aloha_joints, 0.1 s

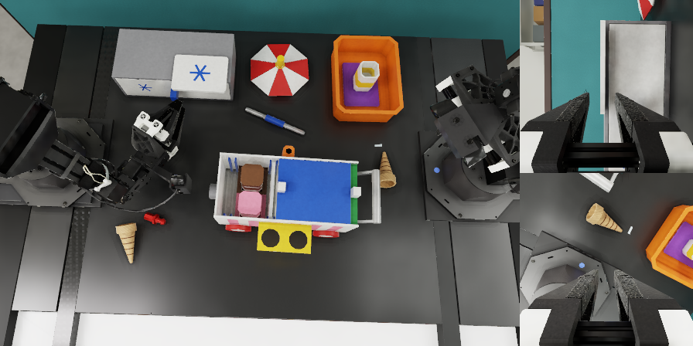R joints 1 -42 35 -1 89 -29, 0 -296 232, 0 17 -98, 86 50 9, 17. L joints -24 23 64 97 89 -86, 99 183 95, 86 -52 0, 0 0 -100, 25. Camera -219 13 791, 26 0 -97, 3 -100 1
[-0.422, 0.394, 1.109, 1.689, 1.558, -1.495, 0.42, 0.019, -0.736, 0.605, -0.010, 1.548, -0.509, 0.29]

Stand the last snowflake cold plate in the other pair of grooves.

[-0.414, 0.395, 1.108, 1.694, 1.556, -1.492, 0.43, 0.019, -0.736, 0.605, -0.010, 1.548, -0.509, 0.29]
